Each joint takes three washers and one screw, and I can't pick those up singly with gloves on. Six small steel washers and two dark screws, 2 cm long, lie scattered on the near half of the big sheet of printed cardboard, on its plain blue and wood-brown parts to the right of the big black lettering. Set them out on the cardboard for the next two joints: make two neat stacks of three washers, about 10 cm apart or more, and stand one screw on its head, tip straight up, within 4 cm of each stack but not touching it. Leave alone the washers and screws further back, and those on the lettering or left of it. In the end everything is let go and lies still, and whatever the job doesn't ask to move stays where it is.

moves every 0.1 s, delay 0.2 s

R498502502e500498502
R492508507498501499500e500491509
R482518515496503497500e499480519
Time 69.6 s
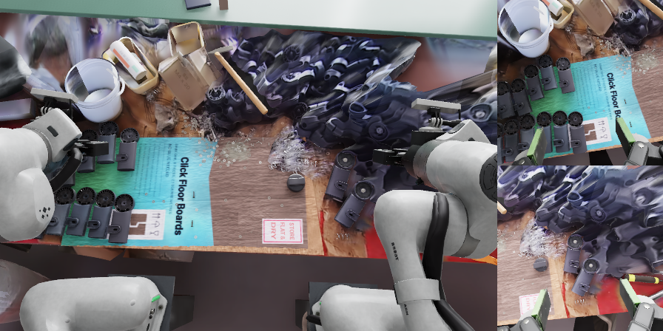C569 R583687325501589546600501496087e565639179 L402687332502589546600500494087e412641183

R471528522494504496500e498470531
R461537524493504495500e497466540
R451546523493503496500e495466547
R440555519493503496500e493466554
R432565511492502497500e490469560
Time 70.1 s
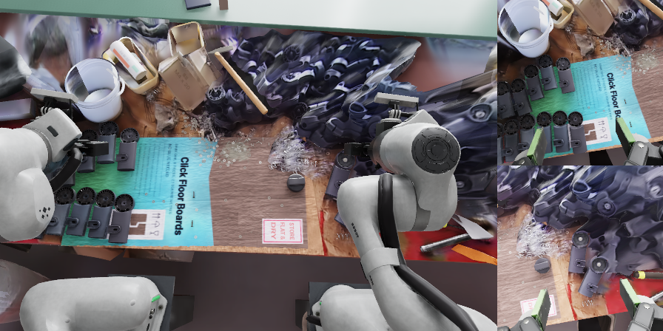C569 R567703334509593536599494491087e564628194 L402687332502589546600500494087e412641183

R424572499492500498500e488474564
R418575486492499500500e485480565
R416576470492498501500e484487563
R418573455491498503500e482493560
R424566445490498504500e483498556
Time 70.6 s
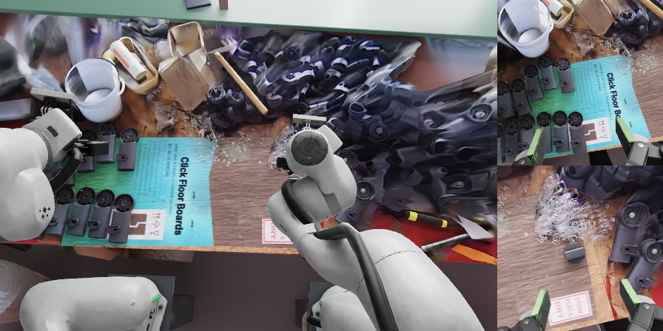C569 R527741330511597521599490494087e559616224 L402687332502589546600500494087e412641183

R433556439490499505500e483502550
R442545437490499506500e485504542
R455533442492499505500e488505533
R468522455494500504500e491505523
R482512474496500502500e494503513
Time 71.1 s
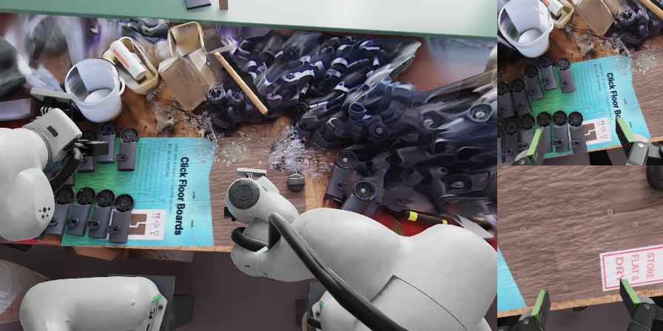C569 R494768299502600503600498498087e551616247 L402687332502589546600500494087e412641183

R494504492e498501506
hold
hold
hold
hold
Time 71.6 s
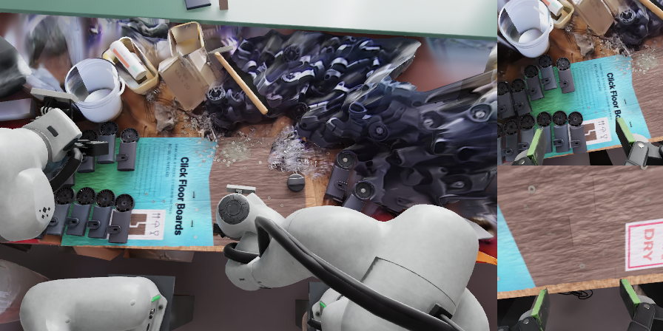C569 R489771292500600500600500498087e549617252 L402687332502589546600500494087e412641183

hold
R500505501500500500460
R500511501500501500460
R500515502500501501460
R500514502500500501460
R500510502501500500460
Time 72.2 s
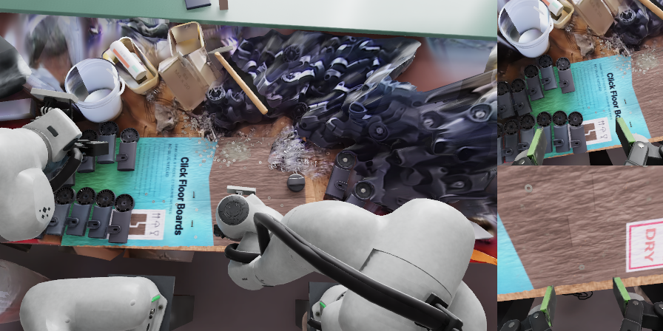C569 R489774292500600499600500498064e549618256 L402687332502589546600500494087e412641183

R498508500501500500467
R498508500500500500477
R500508501500500500486
R499508501
R499507500
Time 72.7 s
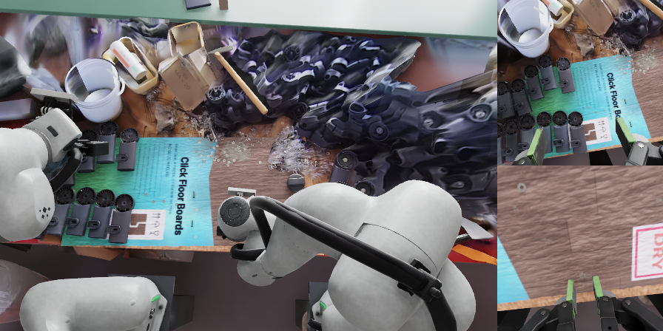C569 R490778293500600500600500498022e547620263 L402687332502589546600500494087e412641183

R499504500
hold
hold
hold
hold
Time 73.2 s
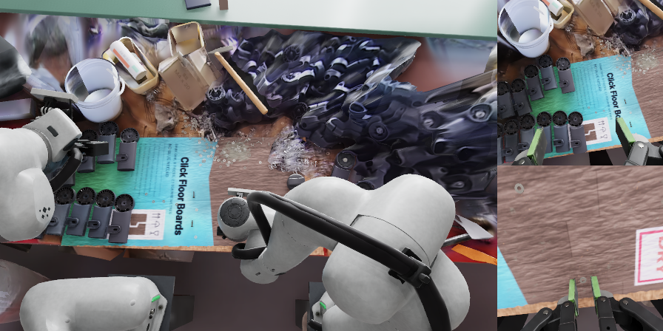C569 R489780293500600500600500498021e546621266 L402687332502589546600500494087e412641183

R500504500
R500507500
R499507500
R499504501
R499502501
R500503500
R499503500
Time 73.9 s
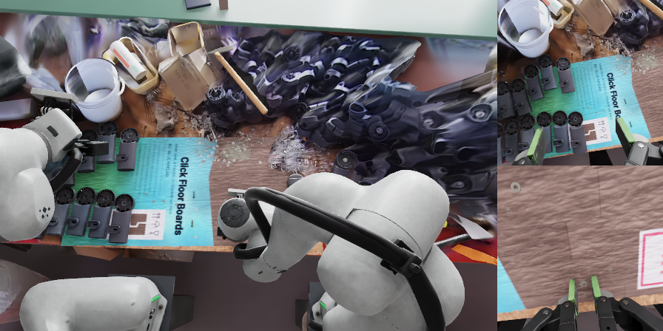C569 R489782293500600500600500498021e545622268 L402687332502589546600500494087e412641183

R499503501
R499503501
R500500500
hold
R500499500
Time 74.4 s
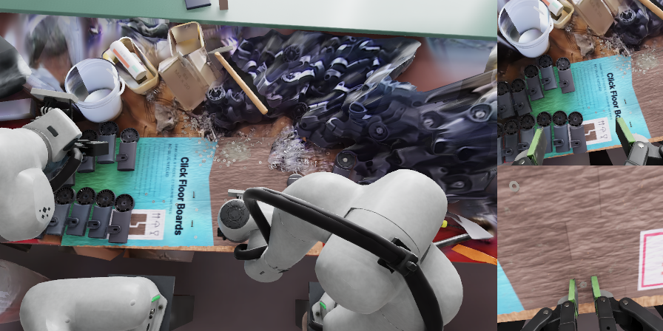C569 R489783293500600501600500498021e545623268 L402687332502589546600500494087e412641183

hold
R500500500500500500478
R501500500500500500478
R501500500500500500482
R501500500500500500492
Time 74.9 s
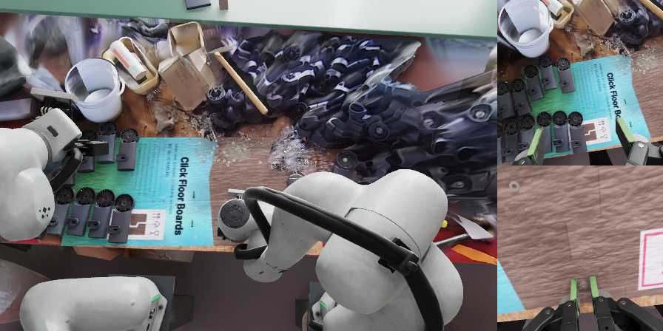C569 R489783293500600500600500498008e545622268 L402687332502589546600500494087e412641183

R500500500500500500492
R500500500500500500492
R502494502
R503488503
R511482512
R517482519
R513489516
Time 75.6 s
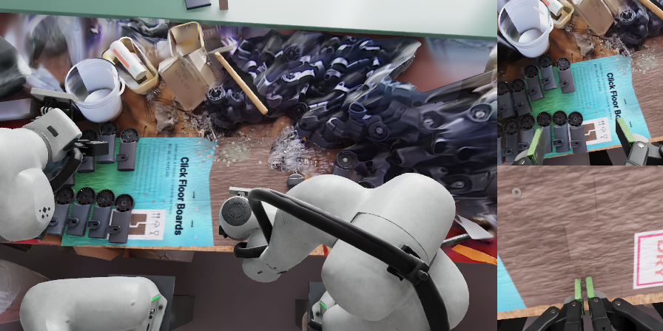C569 R491779295500600501600500498008e547621265 L402687332502589546600500494087e412641183

R512495515
R515497519
R518496524
R518498523
R517500522
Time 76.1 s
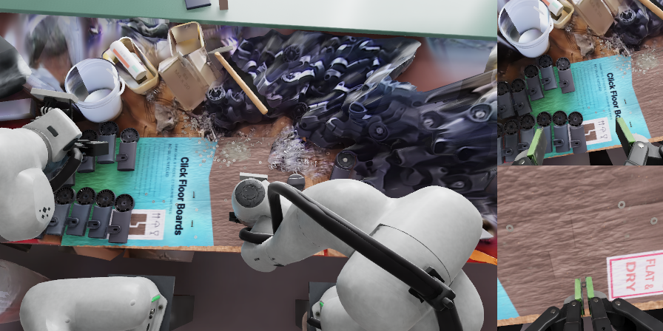C569 R501775306500600501600500497008e552619261 L402687332502589546600500494087e412641183

R517500522
R514501520
R509503514
R512503516
R510503513
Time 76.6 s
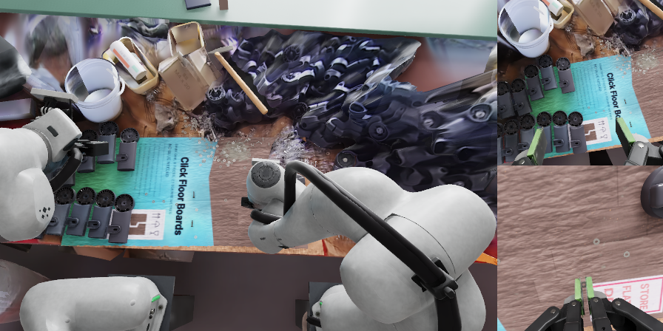C569 R508775316500600501600500498008e554619264 L402687332502589546600500494087e412641183

R504502508
R503501507
R504502506
R505502507
R503503506
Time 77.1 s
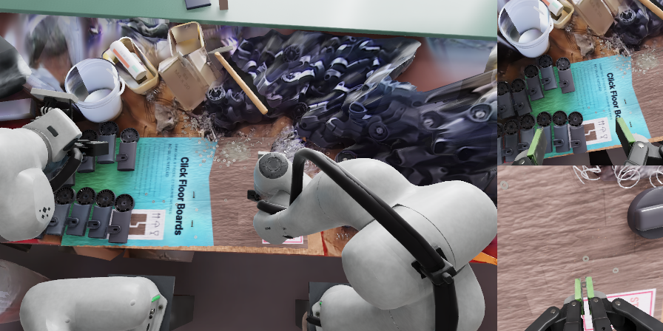C569 R512775321500600501600500498008e556620266 L402687332502589546600500494087e412641183

R503503506
R503503506
R502502504
R500501502
hold
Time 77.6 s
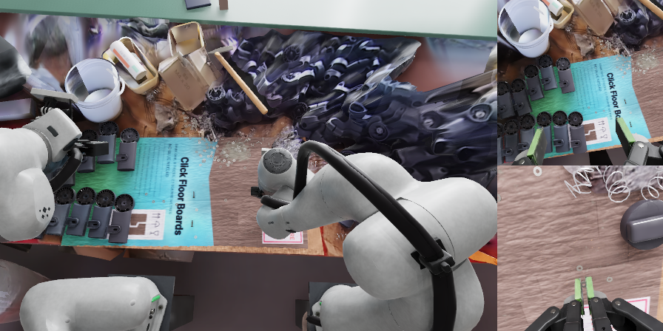C569 R514776323500600500600500498008e557620269 L402687332502589546600500494087e412641183

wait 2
R498505503
R497508505
R496509506
R497507505
R498506502
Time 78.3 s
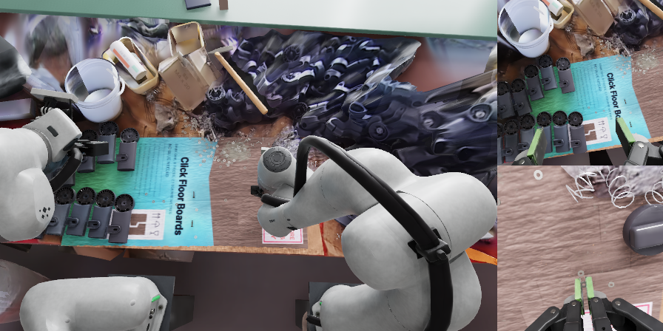C569 R514779325500600500600500498008e557622272 L402687332502589546600500494087e412641183

R499507501
R499506500
R499504501
R499503501
R499503500
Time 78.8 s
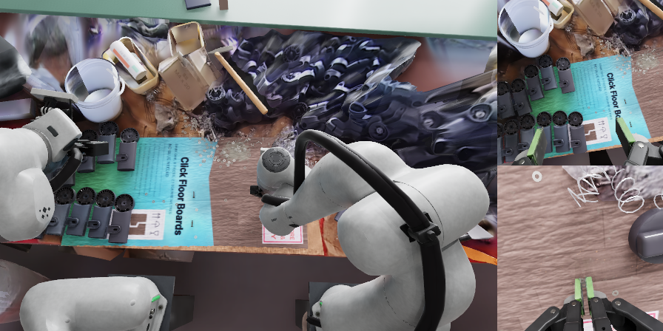C569 R514781325500600500600500498008e556624275 L402687332502589546600500494087e412641183

R499502500
hold
hold
hold
hold
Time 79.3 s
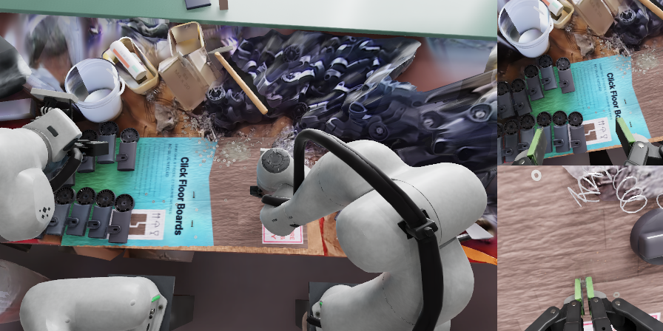C569 R513782325500600500600500498008e556624276 L402687332502589546600500494087e412641183

R500500500500500500514
R500500500500500500513
R500500500500500500513
hold
hold
hold
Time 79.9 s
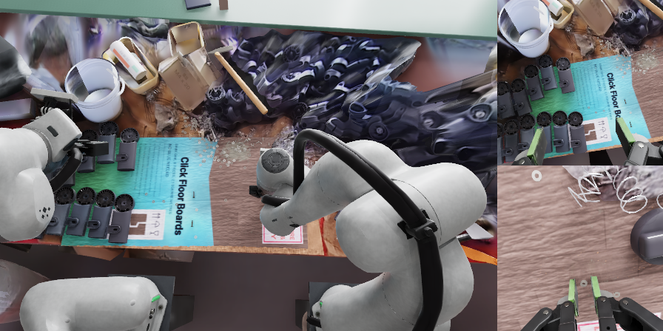C569 R513782325500600500600500498021e556624275 L402687332502589546600500494087e412641183

R502494499
R504488498
R513484493
R517486488
R514492490
R510499493
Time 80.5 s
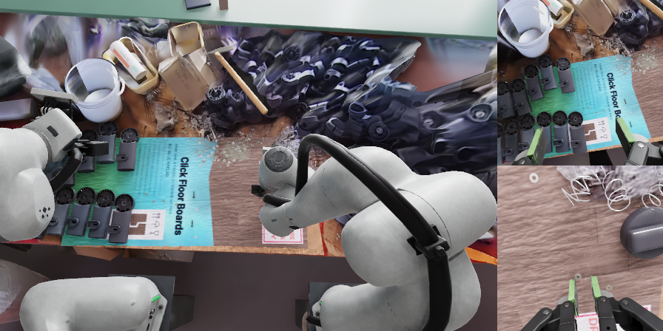C569 R517777323500600500600500498021e557621271 L402687332502589546600500494087e412641183

R509504494
R511505493
R509504495
R506502497
R504503498
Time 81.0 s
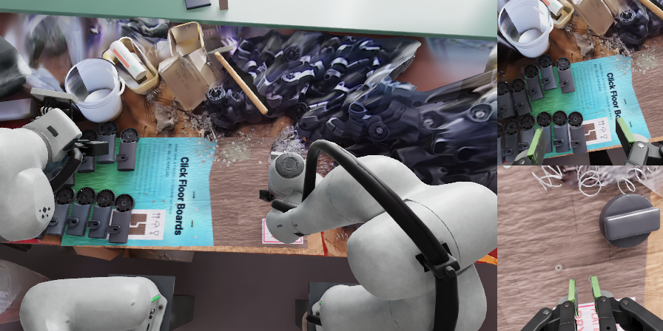C569 R522778320500600500600500498021e558620267 L402687332502589546600500494087e412641183

R503505498
R503508498
R503508498
R502504499
hold
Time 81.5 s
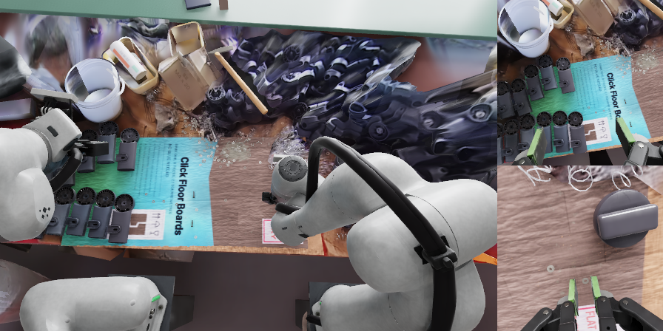C569 R524781319500600500600500498021e559620269 L402687332502589546600500494087e412641183

hold
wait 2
R500502500
R501504500
R500505500
R500504500
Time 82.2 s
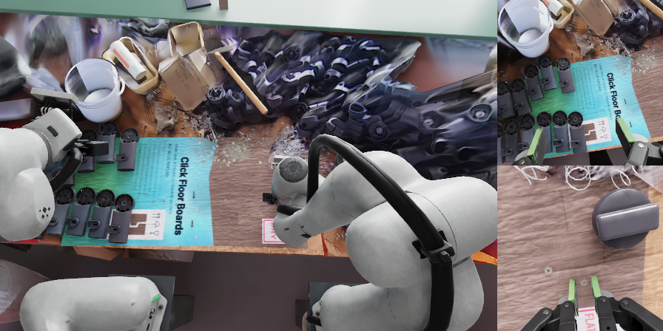C569 R524782319500600500600500498021e559621271 L402687332502589546600500494087e412641183

R499503500
R500503500
R500504500
R500504501
R500500500
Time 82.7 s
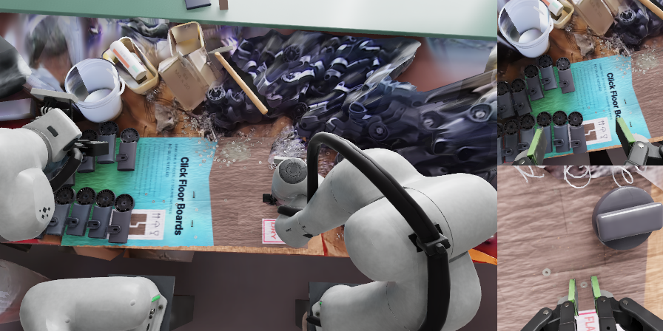C569 R524783319500600500600500498021e559622272 L402687332502589546600500494087e412641183

hold
R500499500
hold
R501500499500500500478
R501501499500500500478
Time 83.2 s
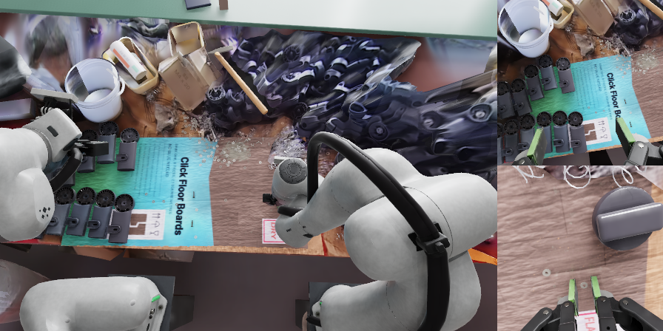C569 R524783319500600500600500498021e559622272 L402687332502589546600500494087e412641183

R501501499500500500482
R500500500500500500492
R500500500500500500492
R500500500500500500492
R499493500
R498486501
R495481502
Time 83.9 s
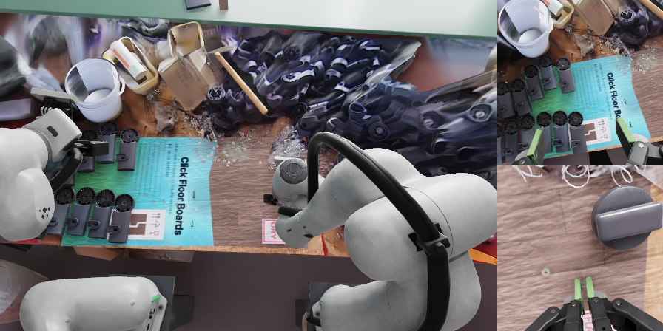C569 R524782319500600501600500497008e559621271 L402687332502589546600500494087e412641183

R491482503
R486490505
R486496506
R488500506
R490501504
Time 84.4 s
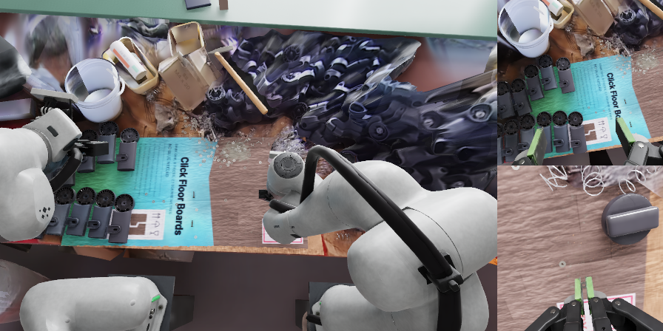C569 R519775321500600501600500498008e558619265 L402687332502589546600500494087e412641183

R493501504
R494502503
R494503503
R494503503
R494502503
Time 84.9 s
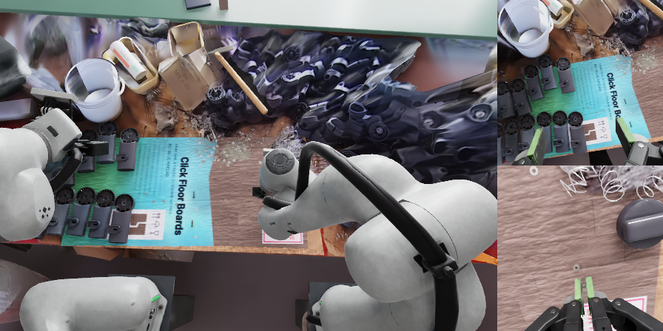C569 R515776323500600501600500498008e557620268 L402687332502589546600500494087e412641183

R496501502
hold
hold
hold
R501505503
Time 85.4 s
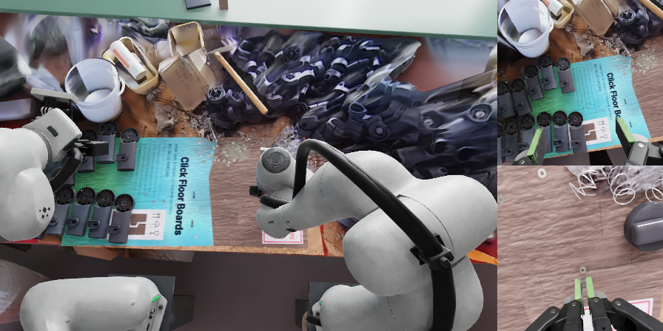C569 R513776323500600501600500498008e557621270 L402687332502589546600500494087e412641183

R501508505
R500509505
R499506504
R499505502
R499507501
R500505500
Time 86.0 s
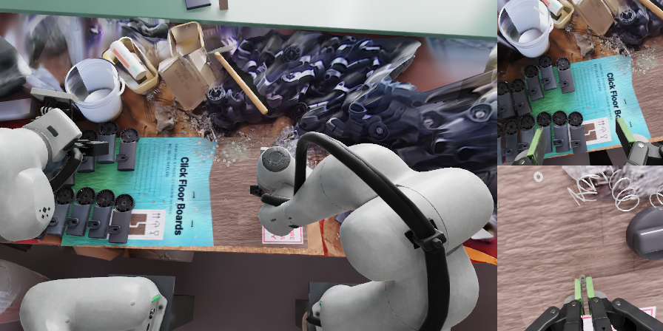C569 R514780325500600500600500498008e557623274 L402687332502589546600500494087e412641183

R500503501
R500501502
R500502501
R499502500
hold
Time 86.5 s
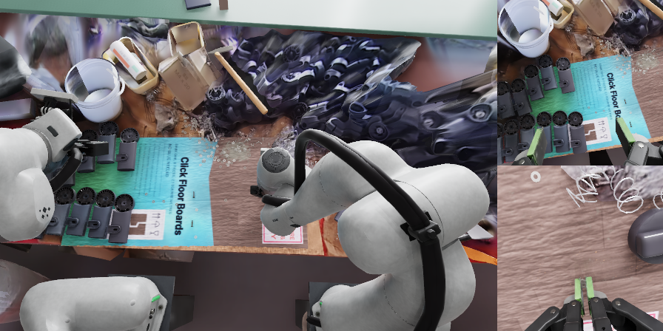C569 R514782325500600500600500498008e557624276 L402687332502589546600500494087e412641183

hold
hold
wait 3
R500500500499500500514
R500500500499500500513
R500500500499499500513
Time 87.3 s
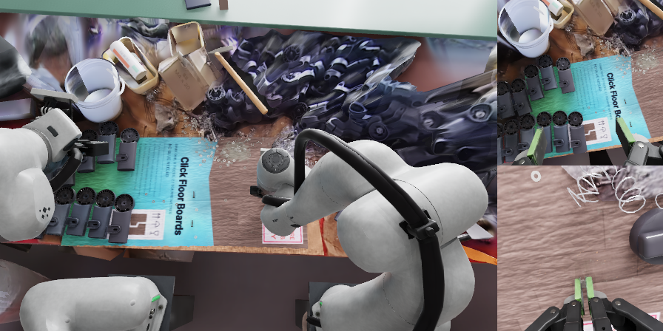C569 R514782325500600500600500498009e557624276 L402687332502589546600500494087e412641183

hold
hold
hold
hold
hold
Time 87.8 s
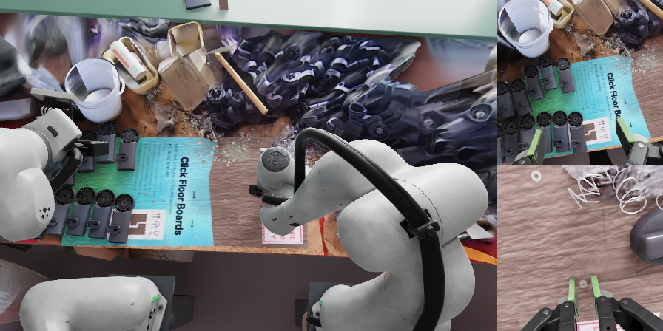C569 R514782325500600500600500498021e557624276 L402687332502589546600500494087e412641183

R496496500
R491491500
R479486499
R471485498
R478491498
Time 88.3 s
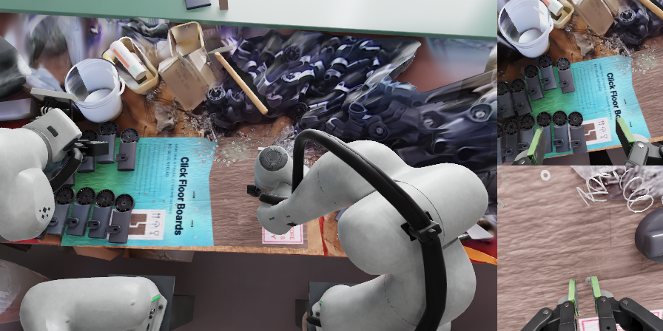C569 R510779325500600500600500499021e556624275 L402687332502589546600500494087e412641183

R478496499
R474498500
R472498499
R472500499
R474502501
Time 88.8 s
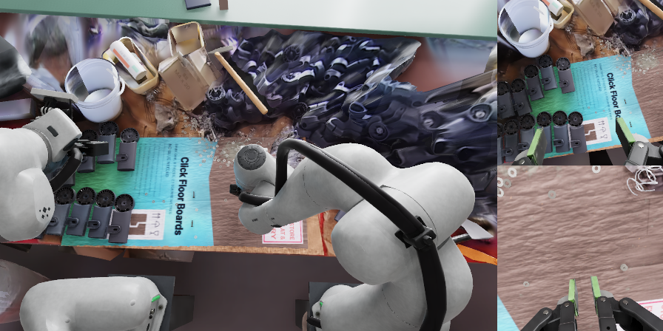C569 R495776324500600499600500499021e552624275 L402687332502589546600500494087e412641183

R473503499
R479504501
R485505502
R485506500
R487505500
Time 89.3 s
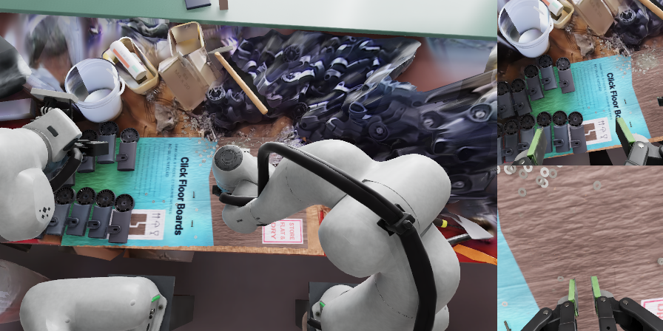C569 R483777324500600499600500499021e548627278 L402687332502589546600500494087e412641183

R491503501
R494503501
R496504501
R496504501
R495505501
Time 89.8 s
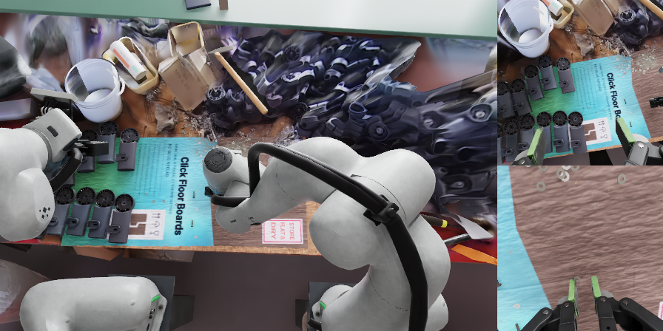C569 R479779324500600499600500498021e545630281 L402687332502589546600500494087e412641183

R494505501
R496504501
R498502501
hold
hold
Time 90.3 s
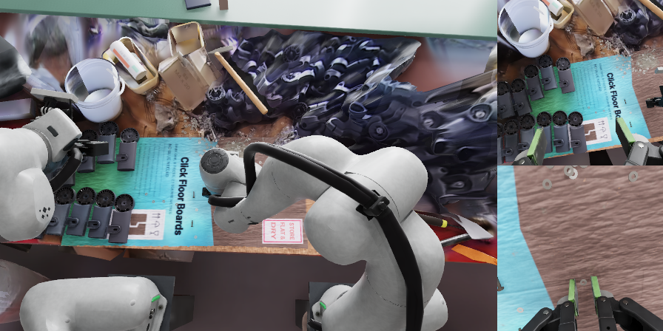C569 R477781323500600499600500498021e543631283 L402687332502589546600500494087e412641183

hold
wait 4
R500502499
R500505499
R500505499
R500505500
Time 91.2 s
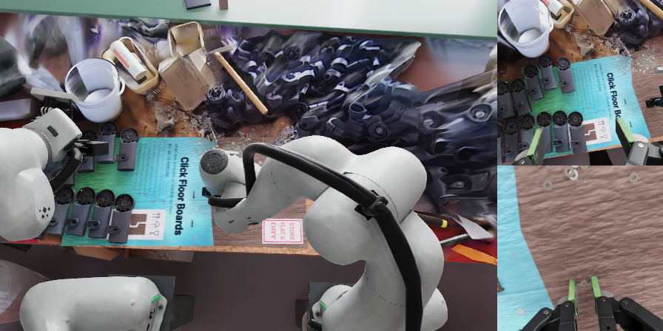C569 R477782324500600500600500498021e543631283 L402687332502589546600500494087e412641183

R500503501
R499503500
R500500500
hold
hold
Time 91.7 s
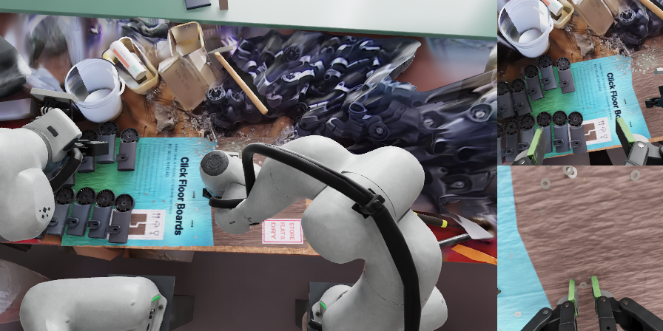C569 R477783323500600500600500498021e543632283 L402687332502589546600500494087e412641183

hold
R500501500500500500478
R500501500500500500478
R500501500500500500482
R500501500500500500492
R500501500500500500492
R500501500500500500492
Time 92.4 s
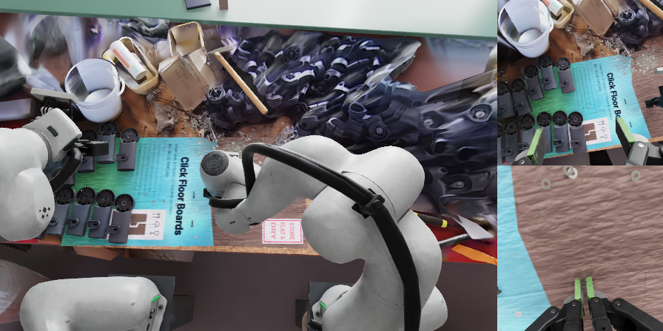C569 R477783324500600500600500498008e543631282 L402687332502589546600500494087e412641183

R499494499
R497488498
R488481495
R481478491
R472485487
R470491487
R477497491
R481500493
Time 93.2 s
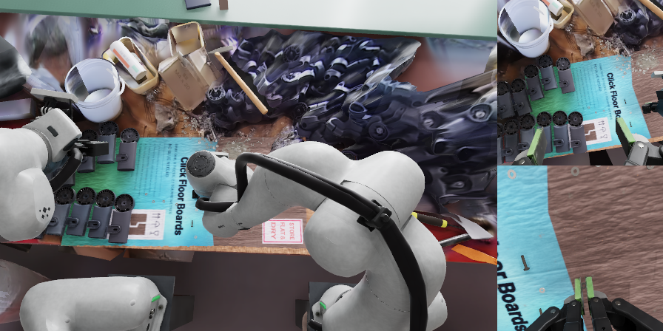C569 R466775319500600500600500499008e541630279 L402687332502589546600500494087e412641183

R484501495
R482501493
R486500495
R491499498
R493500499
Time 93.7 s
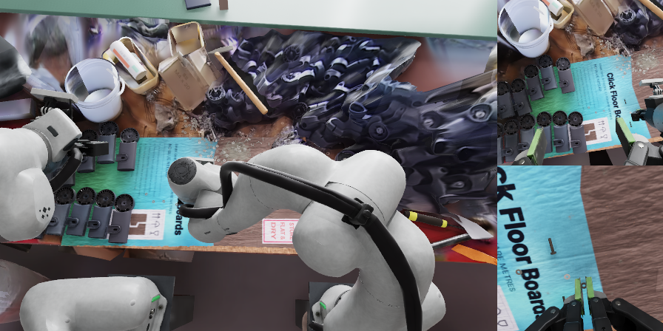C569 R458776315500600499600500498008e537632280 L402687332502589546600500494087e412641183

R493500498
R493501498
R493501498
R493501498
R494500498
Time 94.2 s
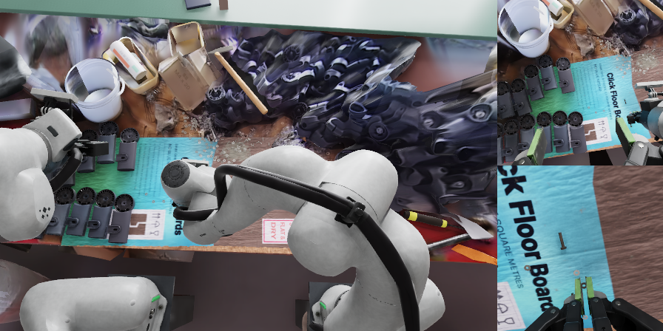C569 R454777314500600500600500498008e535633281 L402687332502589546600500494087e412641183

R496499499
R499499501
hold
hold
R499498500
R499498500
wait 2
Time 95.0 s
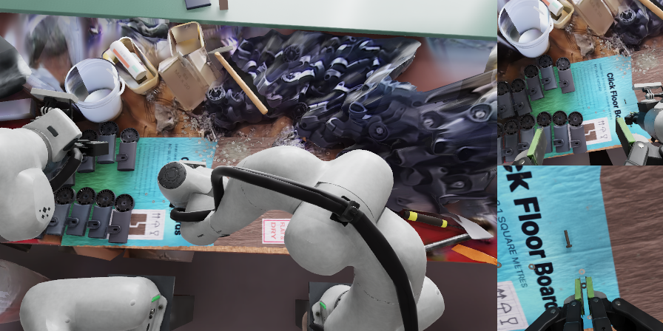C569 R453777314500600500600500498008e534634281 L402687332502589546600500494087e412641183

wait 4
R500504502
R500508504
R500510505
R498508504
R498506502
R498507501
R499507501
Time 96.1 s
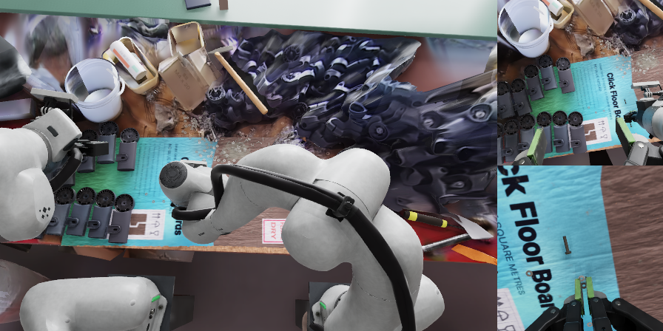C569 R453780315501600500600499498008e533636283 L402687332502589546600500494087e412641183

R499505501
R499503501
R498503501
R498503501
R498502501
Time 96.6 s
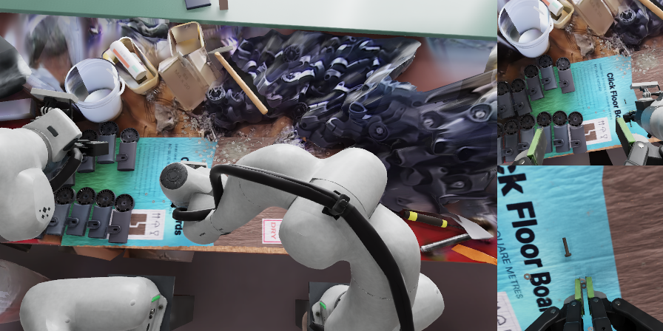C569 R453782315501600500600499498008e532637283 L402687332502589546600500494087e412641183

R499502501
R499502501
hold
hold
hold
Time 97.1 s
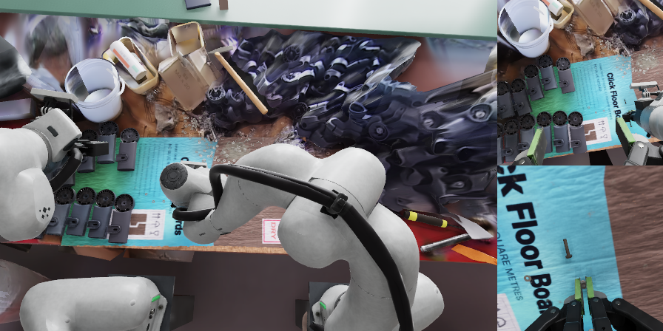C569 R453782315500600500600500498008e532637284 L402687332502589546600500494087e412641183

hold
hold
R500500500500501500514
R500500500500501500513
R500500500500500500513
hold
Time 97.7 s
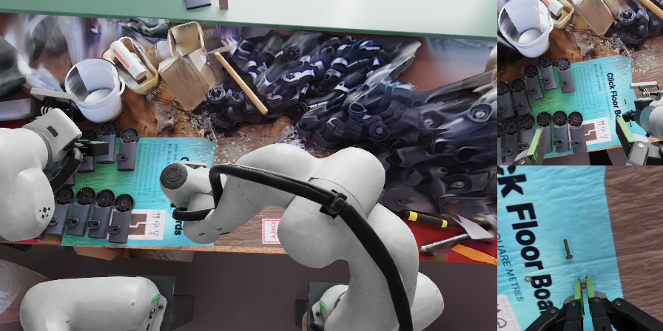C569 R453782315500600500600500498018e532637283 L402687332502589546600500494087e412641183

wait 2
R500495497
R500490494
R501484483
R503483474
R503489467
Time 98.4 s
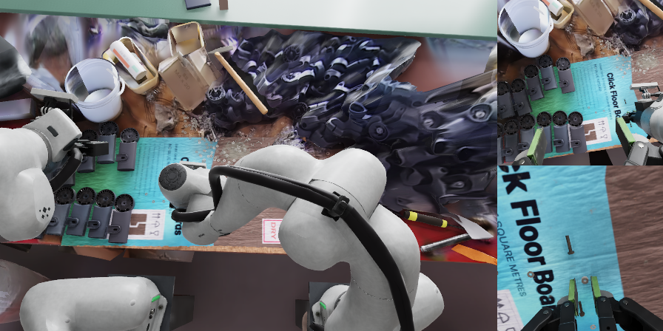C569 R452779313500600500600500498021e532635281 L402687332502589546600500494087e412641183

R502496469
R501500475
R501502482
R501503487
R501505487
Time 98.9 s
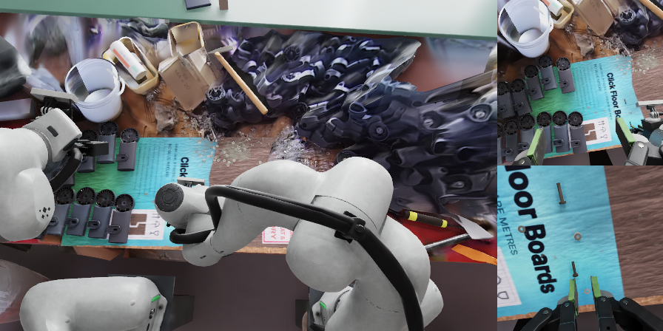C569 R453777299500600500600500498021e533631275 L402687332502589546600500494087e412641183

R501505490
R501504492
R500503495
R500504496
R501506497
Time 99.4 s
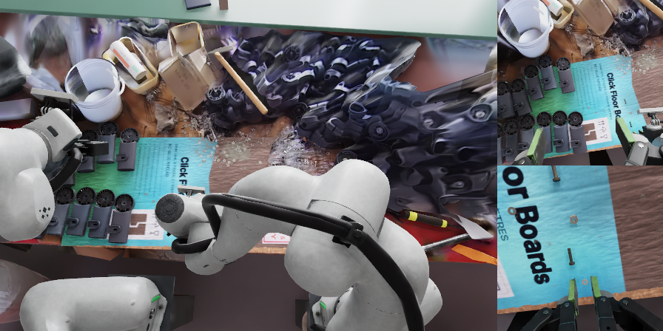C569 R453779294500600500600500498021e532631274 L402687332502589546600500494087e412641183

R501507496
R500506496
R500503498
hold
hold
